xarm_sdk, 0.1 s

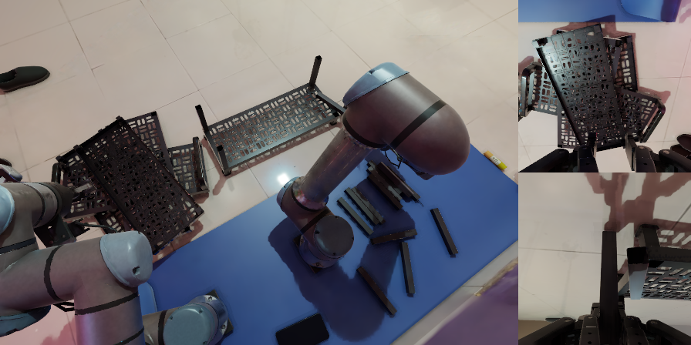R 414 -667 128, 86 6 -50, -7 100 0, 22. L 377 290 421, 45 2 -89, 1 100 3, 36. Camera -2 24 1003, 34 -20 -92, -51 -86 0
right.set_servo_cartesian([413.6, -666.9, 127.9, 179.8, 60.1, -176.2])
right.set_gripper_position(210)
left.set_servo_cartesian([377.4, 290.1, 421.4, 178.2, 26.9, 178.4])
left.set_gripper_position(351)

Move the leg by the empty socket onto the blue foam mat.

right.set_servo_cartesian([411.8, -682.0, 146.6, 180.2, 60.2, -175.7])
right.set_gripper_position(1)
left.set_gripper_position(354)
